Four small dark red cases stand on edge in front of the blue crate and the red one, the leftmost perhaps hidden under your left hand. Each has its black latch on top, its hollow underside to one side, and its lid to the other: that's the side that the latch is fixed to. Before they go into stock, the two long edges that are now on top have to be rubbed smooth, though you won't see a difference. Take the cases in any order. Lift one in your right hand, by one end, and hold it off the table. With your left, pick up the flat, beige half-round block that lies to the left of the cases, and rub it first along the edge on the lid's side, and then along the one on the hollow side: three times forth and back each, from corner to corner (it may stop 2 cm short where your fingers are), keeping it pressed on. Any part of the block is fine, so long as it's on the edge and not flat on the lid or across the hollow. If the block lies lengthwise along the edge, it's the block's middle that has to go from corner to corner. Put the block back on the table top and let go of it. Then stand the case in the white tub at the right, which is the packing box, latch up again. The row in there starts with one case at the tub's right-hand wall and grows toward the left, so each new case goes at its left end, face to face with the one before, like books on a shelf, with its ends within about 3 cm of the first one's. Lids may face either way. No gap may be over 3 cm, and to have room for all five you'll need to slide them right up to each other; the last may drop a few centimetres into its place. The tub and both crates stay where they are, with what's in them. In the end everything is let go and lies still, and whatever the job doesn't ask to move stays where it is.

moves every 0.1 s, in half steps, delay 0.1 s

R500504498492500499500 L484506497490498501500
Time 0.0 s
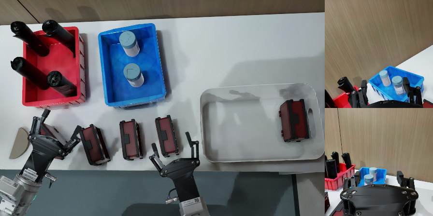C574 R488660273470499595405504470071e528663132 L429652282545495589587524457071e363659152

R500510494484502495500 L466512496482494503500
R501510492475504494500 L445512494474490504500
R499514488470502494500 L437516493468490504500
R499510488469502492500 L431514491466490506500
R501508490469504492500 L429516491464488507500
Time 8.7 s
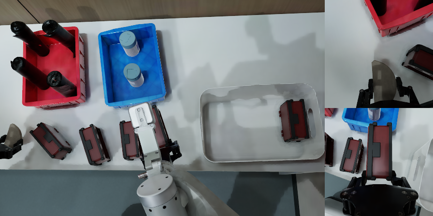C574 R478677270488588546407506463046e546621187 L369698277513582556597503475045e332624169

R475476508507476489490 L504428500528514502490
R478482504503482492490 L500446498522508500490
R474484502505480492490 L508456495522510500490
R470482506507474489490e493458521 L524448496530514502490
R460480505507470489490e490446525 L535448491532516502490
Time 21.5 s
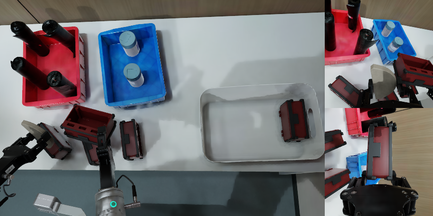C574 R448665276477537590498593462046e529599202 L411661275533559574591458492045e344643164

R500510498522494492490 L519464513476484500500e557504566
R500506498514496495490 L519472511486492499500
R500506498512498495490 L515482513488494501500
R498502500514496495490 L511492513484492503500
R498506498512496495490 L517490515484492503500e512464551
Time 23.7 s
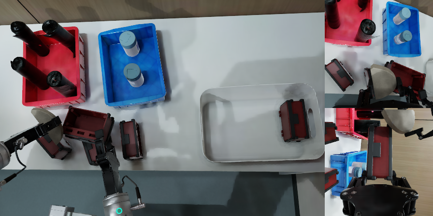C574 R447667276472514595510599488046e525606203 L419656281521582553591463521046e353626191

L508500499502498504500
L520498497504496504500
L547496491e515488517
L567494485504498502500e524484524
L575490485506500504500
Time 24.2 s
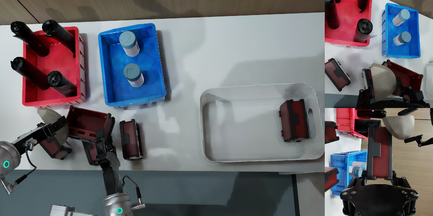C574 R447667276473515595510599488046e525606203 L424656280517581555591465523046e355624193

L577492482506500504500
L561494486
L545496489504500502500e515478519
L506498500506498502500e489470509
L478500506506500504500
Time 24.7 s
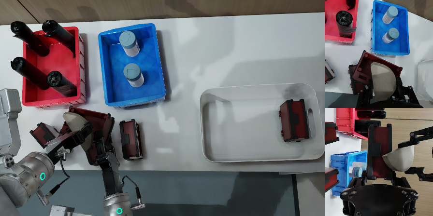C574 R447667276472514595510599488046e525606203 L439654277516579560591465522046e360621197

L443504514504496504500
L431506515504496504500
L421510518506496504500
L423508518506496504500e448480476
L437508513504496504500e459478481
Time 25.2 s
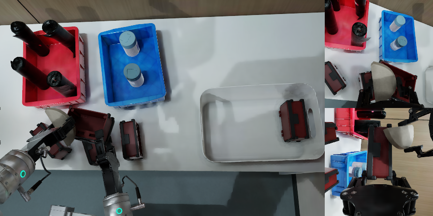C574 R447667276472515595510599488046e525606203 L426656280513576563592466522046e353619194

L451504512504496506500
L490500503504498504500
L518498495504498502500
L551496488504500502500
L569496483504500502500e538490529
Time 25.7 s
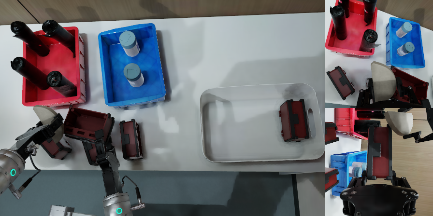C574 R447667276472515595510599488046e525606203 L421656282509574566592468524046e350617193

L549496488e524482522
L545494489502502502500
L557492488504498504500
L549496488
L533498492e517476517
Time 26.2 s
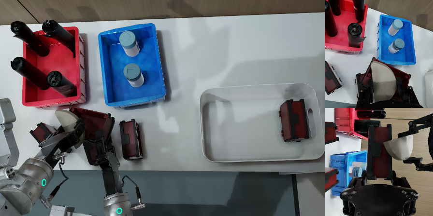C574 R447667276472514595510599488046e525606203 L435655278507573568592469523046e358615199

L524498496502498502500e515470517
L506496500506500504500
L482500505506498504500
L447506514506496504500
L433510515504498504500e453478481
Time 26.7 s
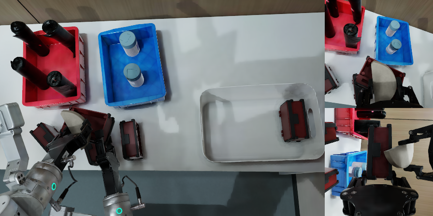C574 R447667276472514595510599488046e525606203 L436654279505570571592469523046e359612200

L421512516504496504500e446474476
L417506520506496504500
L437506515506496504500
L453506509504496504500
L494504500504498504500
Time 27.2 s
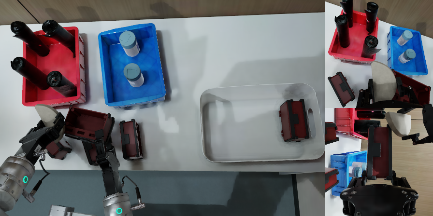C574 R447667276472514595510599488046e525606203 L420656283502567575593471524046e349608196

L518500495
L551498486502500502500
L567494483504500502500e546488533
L549496488e532480524
L547494491
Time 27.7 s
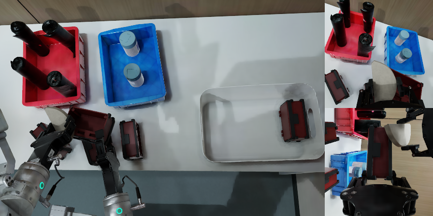C574 R447667276472514595510599488046e525606203 L428656281500564577593472524046e355608199

L555494488504498502500
L547496489
L531498492e527480516
L526496496502498504500e529472516
L508496499506500506500
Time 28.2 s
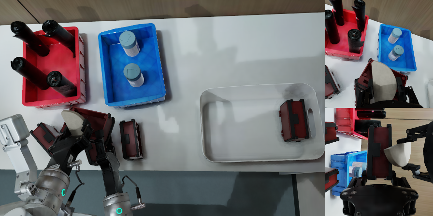C574 R447667276472515595510599488046e525606203 L437655278498563578593472525046e361605203

L482502505506500504500
L447508514504498502500
L431510517504496504500e457478483
L449508510e471474490
L457502509504498504500
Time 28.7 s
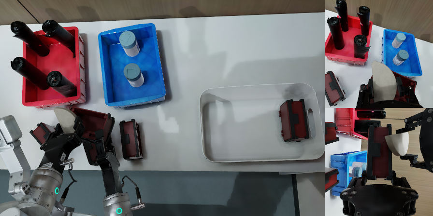C574 R447667276472514595510599488046e525606203 L430656281496559580593474524046e358602202

L457502511
L449506512502498502500
L468504506
L476504504502498502500e490484497
L476504506504498502500e492482497
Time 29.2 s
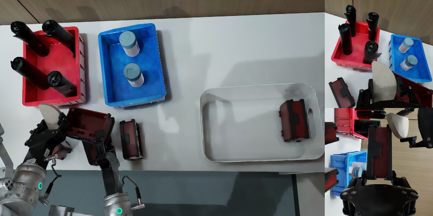C574 R447667276472514595510599488046e525606203 L421657283494557582593474524046e353600199

L474500506
L484500503
L486488495
L483478489
L485484493
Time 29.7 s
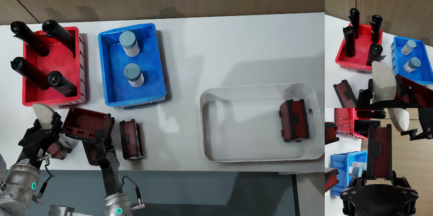C574 R447667276472514595510599488046e525606203 L416656282494556583594475525046e351597198

L494492498e498486500
Le502490502
hold
hold
hold
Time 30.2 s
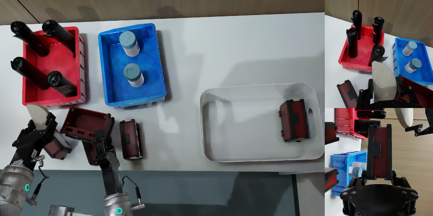C574 R447667276472514595510599488046e525606203 L415654282493556583593475525046e349595197

L474498500496506504500
L444498502490512507500
R510498499498504504490 L420508502486512507500
R522496500495508508490 L420518500484514507500
R528500500493508511490 L424522498484514507500
R534500500491510513490 L428528497484514507500
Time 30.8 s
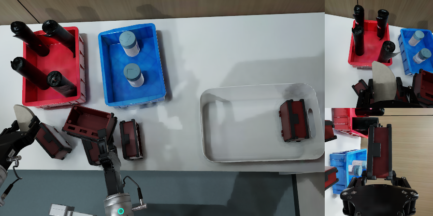C574 R450666277475515596504599485046e528607202 L401658282501565576598483513046e338593188

R542500501487514515490 L431538495483516509500e467506462
R542498501487514515490 L437540495483514509500e474510470
R542498501487514517490 L437540495484514507500
R544498499487516517490 L437542495482516507500
R542498499487514517490 L435542495482514507500
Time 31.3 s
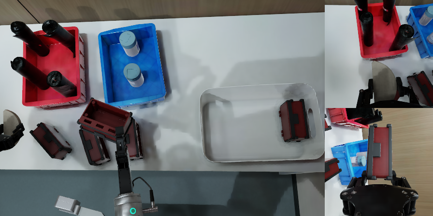C574 R460665277483522596490597476046e535607199 L389667280507576565600491499046e332593181

R540498499487514515490 L442540496484514507500
R542500501487514515490 L441546494485514509500
R542498499489514517490 L439550494485514509500
R528502498493508511490 L462532497490508505500
R526500498493508509490 L472540498492504503500
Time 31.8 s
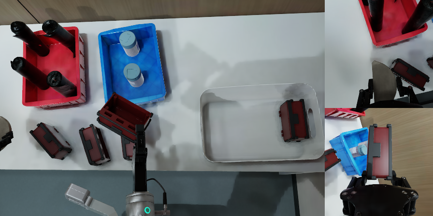C574 R470663277491529595473592470046e543606195 L375678278510584553599496487046e331593180

R532500500489512513490 L474556496492508505500
R540496501487514515490 L465572492490508507500
R526498500491508511490e523508482 L477550494492506503500
R528498500493508511490e521510480 L488550497
R536504497489512513490 L494562500
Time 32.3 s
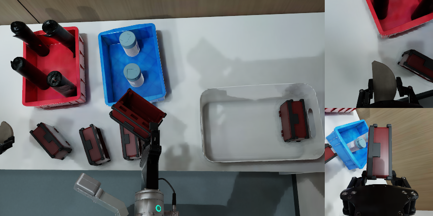C574 R477662278496536593461585465046e548606190 L369691278511587547598498481046e333597183

R542500499487514515490 L496578494e515544513
R526498500493510511490 L498554494e511534507
R536498499491512515490 L500554496
R550498498485516521490 L500564502
R544496501489514515490 L500552498
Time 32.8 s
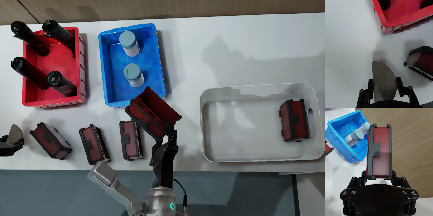C574 R488662277502546589445575463046e554606186 L369707278511587547598498481046e336603185

R542494503489514515490 L498536494
R554496500483518521490 L498526500
R571490505484522523490 L498520498
R571490505484522523490 L498508498
R573492505484522525490e527498464 L498500502
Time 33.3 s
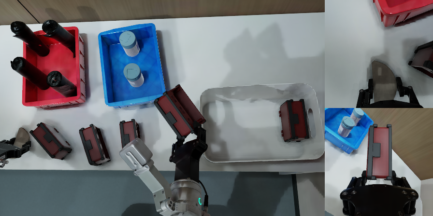C574 R500661278506557582429560463046e560604180 L369713278511588546598498481046e338607187

R575492505484522523490e525500464
R576500502482522523490
R576500502482522523490
R552496502491514515490
R550496504491512513490
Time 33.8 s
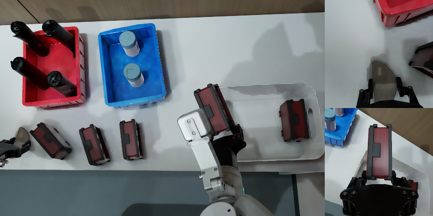C574 R517659278507570572413539471046e565602172 L369713278511588547598498481046e339607187

R560502500485516519490
R558496504491516515490
R554500504491514513490
R560506502487514517490
R566502503489514515490
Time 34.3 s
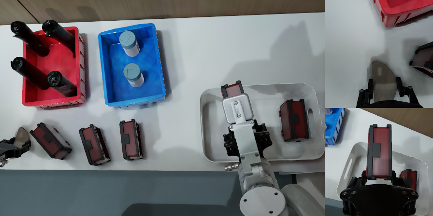C574 R530660279504577564405523478046e567601169 L369713278511588547598498481046e339607187

R564502501489514515490
R568504501487516519490
R568502503489516517490
R556514502491514513490
R544524501491510511490
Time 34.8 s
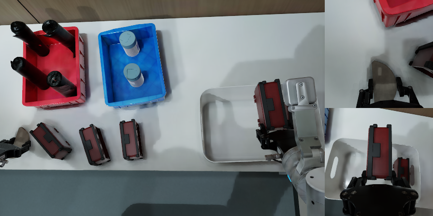C574 R546661279501583556401508489046e568600167 L369713278511588547598498481046e339607187

R536528499493508509490
R530528498492508507490
R518520497494504506490
R506520496
R504524496
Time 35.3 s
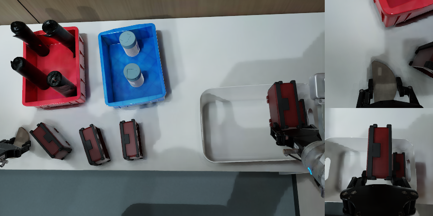C574 R553665280498585552400501494046e568600168 L369713278511588547598498481046e339607187

R502526496
R502524496
R500522496
R500522496
R500520496
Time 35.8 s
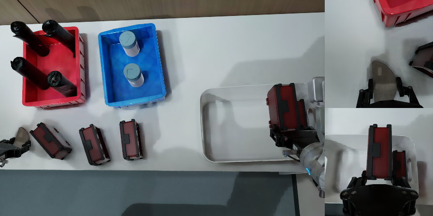C574 R554669280498586552400501495046e568601168 L369713278511588547598498481046e339607187

R500514496 L500500500498500502515
R500508498e498492502 L500500500498500502515
R498506498e498492504 L500500500500500500511
hold
L498502496
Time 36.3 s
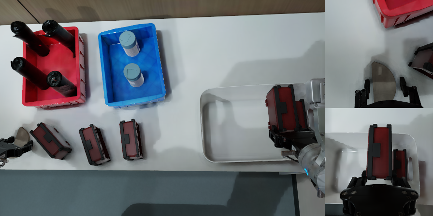C574 R554671280498586551400501494046e567601169 L369712278511588547598498481059e339607187

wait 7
R500522500 L500496500
R500544500 L500492500
R504566496 L500488500500500502500
R504574496 L500488502
R504564496 L502490502
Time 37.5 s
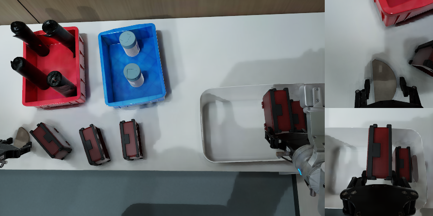C574 R553680280497586552400500494046e567603170 L368711277510588546598499481059e338606187

R502564496 L500490502
R504570498 L500490502
R502560494 L500492504
R504550494 L500494504
R504548500 L502496502
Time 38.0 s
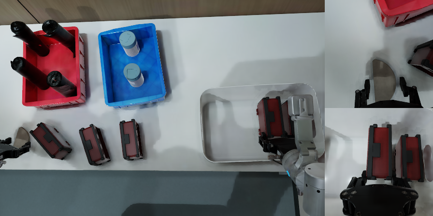C574 R553695280497586551400500494046e564608172 L368710277510588546598499481059e338605186

R502544496 L502496502
R502530496 L502496504
R504514498500502500514 L500496504
R504506500500502498509
R502502498500500498507
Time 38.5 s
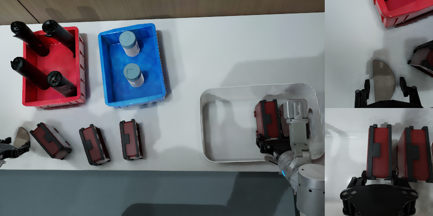C574 R554702280498586551400501495050e563610174 L368710277510588546598499481059e338605186

hold
hold
hold
R503494508497504488506
R499486516496506478506
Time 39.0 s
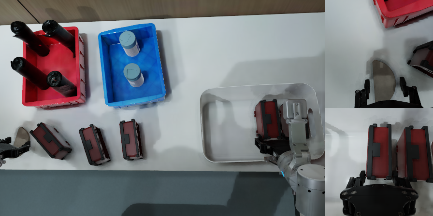C574 R554702279500586551400503496054e562611175 L369710277510588546598499481059e338605186

R486480533498502474511e474512530
R493480539498500470509e465514539
R497488542498500468511
R501488546498500466507
R507490540496500476505
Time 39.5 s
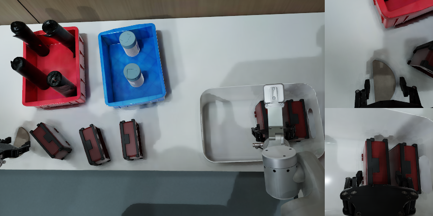C574 R555699287525584548404529498067e555613183 L369710277510588546598499481059e338605186

R514494531495502488500
R529494518498502494500
R531496510
R530496504
R526496502
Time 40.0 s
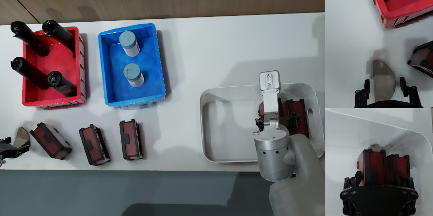C574 R559698293532583546407537497069e548613189 L369710277510588546598499481059e338605186

R516496501
R512498501
R496474498
R482448495
R478430496500498506500
